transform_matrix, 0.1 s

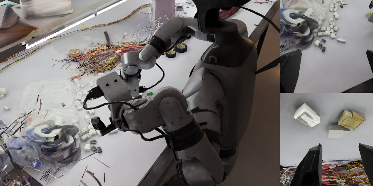R 337 -47 35, 32 -38 -87, 74 67 -1, 45. L 156 278 222, 73 -33 -60, -36 -93 7, 80. Camera -156 624 656, 43 -65 -63, -83 -55 0
right matrix: -0.585 0.744 0.324 0.337 0.642 0.669 -0.375 -0.047 -0.496 -0.012 -0.868 0.035; gripper: 0.045
left matrix: 0.584 -0.356 0.730 0.156 -0.161 -0.932 -0.326 0.278 0.796 0.073 -0.601 0.222; gripper: 0.080

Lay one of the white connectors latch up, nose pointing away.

right matrix: -0.580 0.748 0.323 0.338 0.646 0.663 -0.378 -0.047 -0.497 -0.010 -0.868 0.033
